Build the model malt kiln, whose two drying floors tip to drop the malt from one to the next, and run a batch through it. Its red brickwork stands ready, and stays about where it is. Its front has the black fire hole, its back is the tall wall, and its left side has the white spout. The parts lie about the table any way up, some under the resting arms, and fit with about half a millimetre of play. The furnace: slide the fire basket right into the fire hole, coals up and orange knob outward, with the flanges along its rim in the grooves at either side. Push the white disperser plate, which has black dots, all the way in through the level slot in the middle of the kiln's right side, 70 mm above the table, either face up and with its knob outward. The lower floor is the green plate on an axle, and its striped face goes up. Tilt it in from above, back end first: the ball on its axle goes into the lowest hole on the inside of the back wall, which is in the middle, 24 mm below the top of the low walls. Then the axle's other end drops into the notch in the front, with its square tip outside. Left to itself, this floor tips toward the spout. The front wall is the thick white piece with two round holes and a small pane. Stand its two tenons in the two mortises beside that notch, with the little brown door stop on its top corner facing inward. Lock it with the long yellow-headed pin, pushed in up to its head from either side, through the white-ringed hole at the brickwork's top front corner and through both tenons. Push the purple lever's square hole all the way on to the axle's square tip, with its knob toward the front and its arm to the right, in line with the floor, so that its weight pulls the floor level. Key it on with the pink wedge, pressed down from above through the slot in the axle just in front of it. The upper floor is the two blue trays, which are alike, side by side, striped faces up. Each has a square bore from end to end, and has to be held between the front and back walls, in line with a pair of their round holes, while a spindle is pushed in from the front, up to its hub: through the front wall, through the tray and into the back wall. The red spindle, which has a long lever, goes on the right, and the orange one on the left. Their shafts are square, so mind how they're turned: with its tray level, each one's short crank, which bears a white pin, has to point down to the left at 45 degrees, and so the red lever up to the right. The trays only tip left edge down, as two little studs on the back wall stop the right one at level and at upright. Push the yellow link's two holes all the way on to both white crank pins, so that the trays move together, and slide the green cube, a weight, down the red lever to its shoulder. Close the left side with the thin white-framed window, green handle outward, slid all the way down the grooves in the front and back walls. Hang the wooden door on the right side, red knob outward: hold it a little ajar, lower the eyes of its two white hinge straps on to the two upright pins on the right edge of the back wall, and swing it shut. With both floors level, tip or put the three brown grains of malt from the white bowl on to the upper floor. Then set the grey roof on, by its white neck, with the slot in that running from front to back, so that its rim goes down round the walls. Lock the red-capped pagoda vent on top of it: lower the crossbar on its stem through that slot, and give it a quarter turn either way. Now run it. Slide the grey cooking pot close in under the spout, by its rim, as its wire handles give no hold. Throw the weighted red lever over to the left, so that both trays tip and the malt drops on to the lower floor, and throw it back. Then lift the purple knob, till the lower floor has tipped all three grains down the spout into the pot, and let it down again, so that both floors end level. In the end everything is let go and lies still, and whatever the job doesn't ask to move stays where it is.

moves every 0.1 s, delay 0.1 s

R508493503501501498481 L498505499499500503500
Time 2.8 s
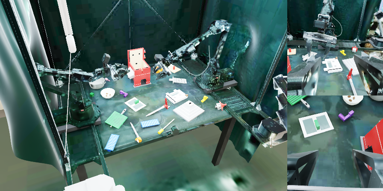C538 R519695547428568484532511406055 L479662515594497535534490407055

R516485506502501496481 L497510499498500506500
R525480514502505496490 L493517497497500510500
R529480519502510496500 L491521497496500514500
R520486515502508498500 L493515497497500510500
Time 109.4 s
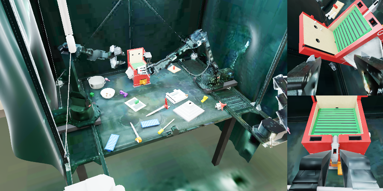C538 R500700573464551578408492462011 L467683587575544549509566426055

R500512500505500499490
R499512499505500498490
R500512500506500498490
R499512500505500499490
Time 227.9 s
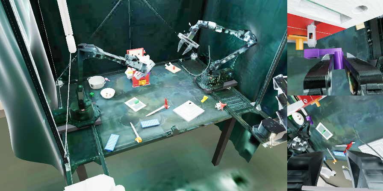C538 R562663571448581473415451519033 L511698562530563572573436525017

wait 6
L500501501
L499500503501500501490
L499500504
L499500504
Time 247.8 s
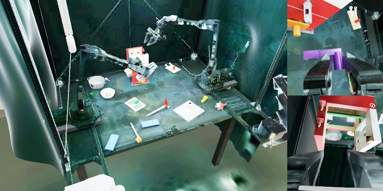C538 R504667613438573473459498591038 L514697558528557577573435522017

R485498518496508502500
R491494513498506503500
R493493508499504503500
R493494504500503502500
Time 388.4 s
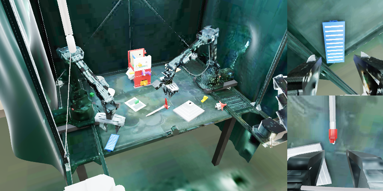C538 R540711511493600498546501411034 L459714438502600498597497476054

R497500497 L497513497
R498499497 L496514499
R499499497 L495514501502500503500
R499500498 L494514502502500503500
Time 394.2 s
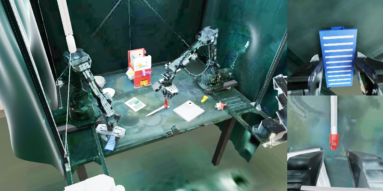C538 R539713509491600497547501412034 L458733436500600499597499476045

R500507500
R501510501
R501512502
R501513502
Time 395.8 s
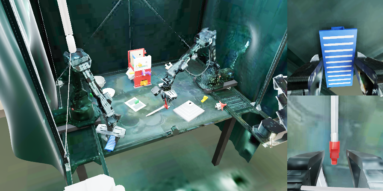C538 R538721508490599495547501412034 L458733436500600499597499476045

R502507503
R502507503
R502507503
R501505502
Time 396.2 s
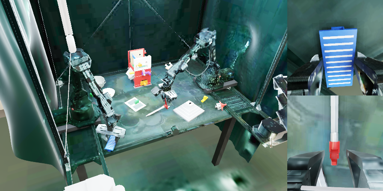C538 R538722509490599496547501412034 L458733436500600499597499476045

R500503501
R501501501
hold
hold
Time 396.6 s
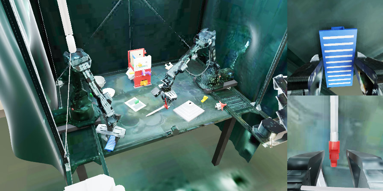C538 R538723509491600497547501412034 L458733436500600499597499476045

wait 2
R500500500500500500466
R499500500500500500466
R499500500500500500480
R499500500500500500487
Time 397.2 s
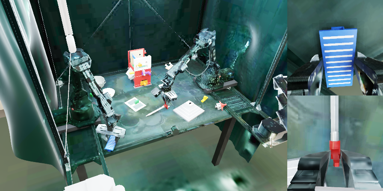C538 R538723509491600497547501412014 L458733436500600499597499476045

R500499500500500500487
R500500500500500500487
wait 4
R500493500 L500491500
R500485500 L501482499
R501476506500503501490 L510478509499498499490
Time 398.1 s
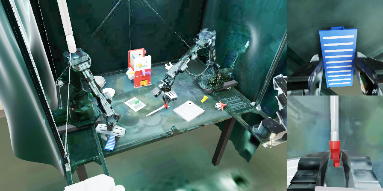C538 R539723510493600498547502412014 L457731437500600499597500476045

R502468512498505503490 L521478518499496499490
R500471511497505504490 L521484517499496499490
R502476517498507503490 L523490519499496499490
R505479522498509503490 L526493521499496499490
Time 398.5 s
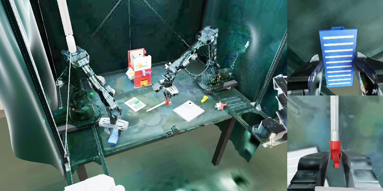C538 R540716514491600498543502410014 L462726444500600499598500480045

R508477525498510504490 L531494526499494499490
R508477528498511505490 L532495528500494499490
R509479529498511504490 L531496528500494499490
R510481530498511504490 L530498528500495500490
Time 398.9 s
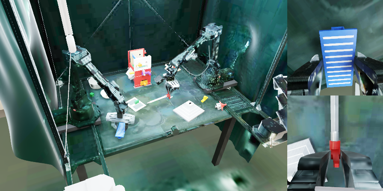C538 R544709523488599498532502405014 L472725454501600499599499488045

R510482531498512504490 L530498529500495500490
R510483531498512505490 L531498530500495500490
R510483530498511505490 L531498530500495499490
R510483530498511504490 L531498530500495499490
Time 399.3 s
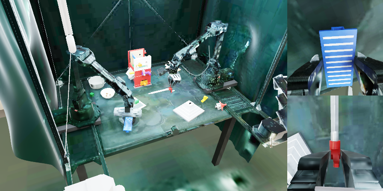C538 R548704534483599498519501402014 L481724465501600499600499494045

R511484531499512504490 L531498529500495499490
R511485531499512504490 L531498530500495499490
R511486530499511504490 L531497530500495500490
R511487531500511503490 L532497531500495499490
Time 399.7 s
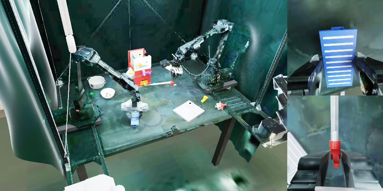C538 R552698544479598499507500400014 L491724476501600499600499501045

R511486531500512503490 L532497530500495499490
R511486531500512503490 L532497531500494499490
R511486531500512504490 L532496531500495499490
R511487531500512504490 L531496531500495499490
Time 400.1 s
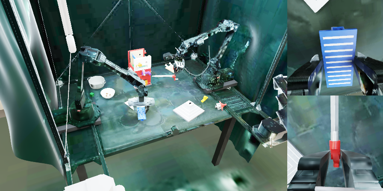C538 R556693555475597502493500400014 L500724487501600499600500508045

R511487531500512503490 L532496531500495499490
R511487531500512503490 L532496531500495499490
R511487532500512503490 L532496531500495499490
R511488531500511503490 L532496531500495499490
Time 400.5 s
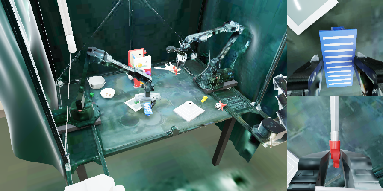C538 R560687565471596505480499402014 L510724498500600499599500515045

R511488531501511503490 L532495531500495498490
R511488531501511502490 L532494531500495498490
R511488531501511502490 L532494531501495498490
R511489531501511502490 L533494531501495498490
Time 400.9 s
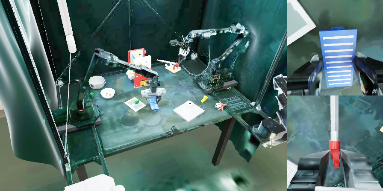C538 R564682576468594510467499406014 L519724509500600499597500522045

R511488530501511503490 L532494532501495498490
R511489530501511502490 L532493533500495498490
R511488530501511502490 L532492534500495498490
R510487530500511503490 L532492532500496498490
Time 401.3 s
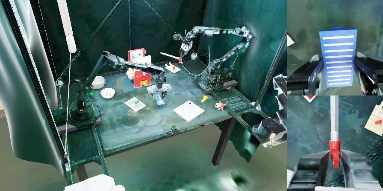C538 R568678587467593516455499411014 L529724521500600499596500529045

R509486528501511503490 L530494531501496498490
R507485525501510503490 L527495527501496498490
R504486521501507503490 L523495523501496498490
R502488518501506503490 L519494519501497498490
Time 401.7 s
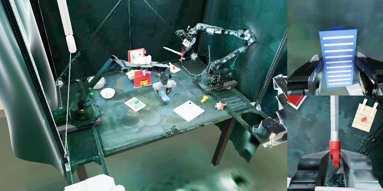C538 R573675596467592521445499416014 L537725530499600498594501534045

R500491512500504502490 L514492513501498498490
R499491510500504502490 L510496508
R498491510500503502490 L508499504501499497490
R498492510501503502490 L507501503501500497490
